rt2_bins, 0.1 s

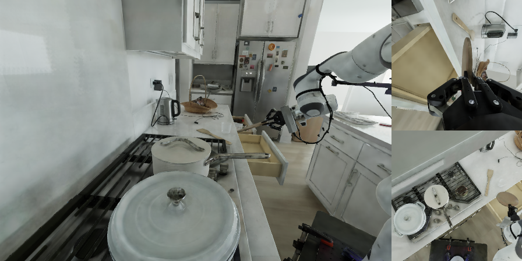R 552 -403 123, 86 1 -51, 51 0 86, 8. Camera 196 586 426, 63 -69 -35, -73 -68 3

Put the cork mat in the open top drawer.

0 130 123 126 127 129 125 253
